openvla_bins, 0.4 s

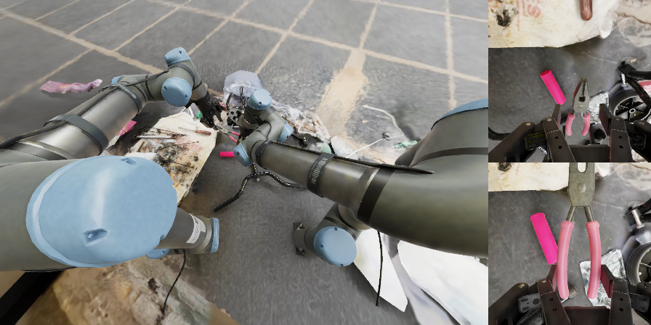R -15 -125 742, -23 29 93, 39 -85 36, 57. L -133 -194 698, 28 48 83, 39 -85 36, 53. Camera 747, -2 -40 -92

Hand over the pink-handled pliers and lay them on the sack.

126 128 128 129 128 127 49 128 129 129 128 128 128 153
